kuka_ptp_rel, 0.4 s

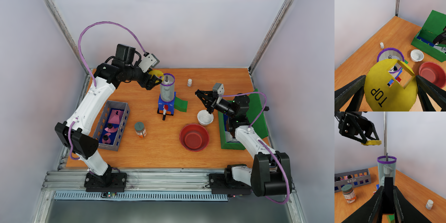R joints 4 70 34 35 -51 -1, 332 -149 286, 56 83 0, 83 -56 1, 12. L joints -24 97 109 -54 24 20, 385 58 351, 45 -65 -62, -82 -57 0, 76. Camera -160 -12 966, 51 2 -86, 1 -100 -1

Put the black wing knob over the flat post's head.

R: GRIP(5.0)
L: PTP_REL {A1 -1.58, A2 3.53, A3 3.82, A4 0.52, A5 -1.97, A6 -2.31}
L: GRIP(69.5)
